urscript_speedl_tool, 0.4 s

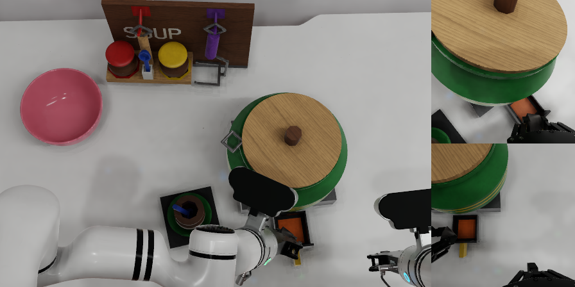R 275 938 116, -2 98 21, 99 0 11, 0. L 116 977 152, 37 90 22, 85 -23 -48, 26. Camera 1040, 0 95 31, 100 0 0

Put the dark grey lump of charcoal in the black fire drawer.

speedl(in_tool([0.000, 0.000, 0.000, 0.00, 0.00, 0.00]), a=5) # right
rq_move(255) # right
speedl(in_tool([0.029, 0.013, 0.013, -0.04, 0.11, 0.02]), a=5) # left
rq_move(255) # left
